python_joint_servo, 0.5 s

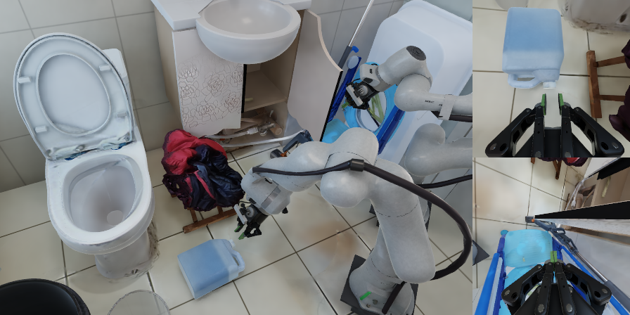R joints -4 -68 -8 -167 -11 129 -74, 335 -291 491, 49 -9 -87, 81 -31 49, 0. L joints 21 30 -22 -133 103 145 -151, 521 252 104, 36 43 -83, 84 -53 9, 30. Camera 221 913 1295, 32 -62 -72, -87 -49 4
right.servo_j([-0.074, -1.186, -0.133, -2.911, -0.184, 2.246, -1.292])
right.gripper.move(0.000)
left.servo_j([0.370, 0.532, -0.380, -2.328, 1.789, 2.530, -2.637])
left.gripper.move(0.030)

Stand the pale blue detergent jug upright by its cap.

left.servo_j([0.375, 0.595, -0.353, -2.288, 1.854, 2.534, -2.677])
left.gripper.move(0.049)
